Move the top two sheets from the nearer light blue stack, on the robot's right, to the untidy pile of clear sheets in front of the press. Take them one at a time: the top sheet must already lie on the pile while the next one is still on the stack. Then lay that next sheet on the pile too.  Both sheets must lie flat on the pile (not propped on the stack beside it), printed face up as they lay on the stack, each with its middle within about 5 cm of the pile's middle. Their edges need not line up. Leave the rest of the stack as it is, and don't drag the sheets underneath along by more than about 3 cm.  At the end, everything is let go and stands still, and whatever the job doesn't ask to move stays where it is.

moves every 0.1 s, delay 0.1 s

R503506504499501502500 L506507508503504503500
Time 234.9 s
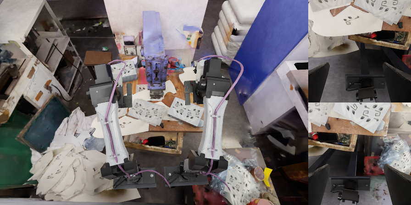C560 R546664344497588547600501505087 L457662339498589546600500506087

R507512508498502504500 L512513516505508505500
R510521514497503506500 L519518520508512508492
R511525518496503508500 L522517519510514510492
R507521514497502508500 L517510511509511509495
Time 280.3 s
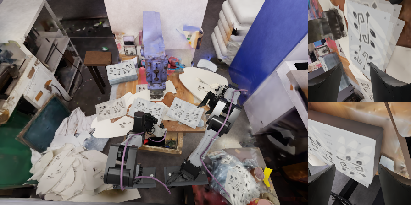C560 R572735370453584526572554456068 L488729355542562566480577440044

L502492501
L502492501
L502493502
L501496501
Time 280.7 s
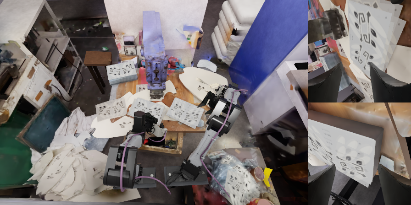C560 R572735370453584526572554456068 L488728355542562566480577440044

hold
hold
hold
hold
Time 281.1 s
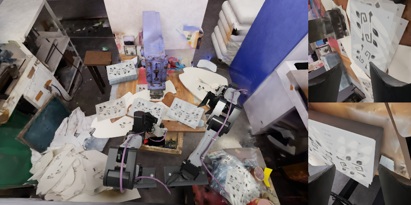C560 R572735370453584526572554456068 L488727356542562567481578440044

hold
hold
hold
hold
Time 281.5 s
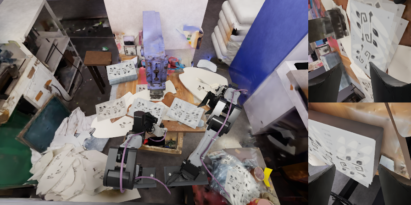C560 R572735370453584526572554456068 L488727356542562567481578440044

hold
hold
hold
hold
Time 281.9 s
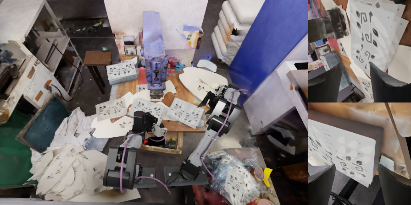C560 R572735370453584526572554456068 L488727356542562567481578440044

hold
hold
hold
hold
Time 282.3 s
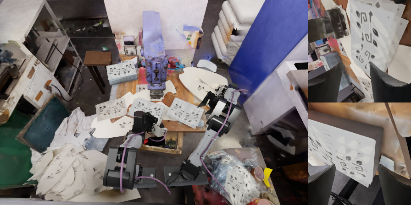C560 R572735370453584526572554456068 L488727356542562567481578440044

done
